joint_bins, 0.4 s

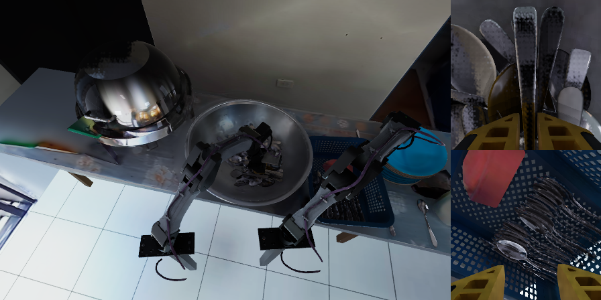R joints -55 112 109 -89 -1 7, 210 -520 187, 0 5 -100, -88 -48 -2, 36. L joints -48 135 110 -55 24 60, 287 -180 54, -18 -40 -90, -94 35 3, 9. Camera -185 -3 961, 54 -1 -84, -5 -100 -2

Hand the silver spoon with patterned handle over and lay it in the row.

153 109 112 128 121 177 104 119 113 126 147 119 81 0
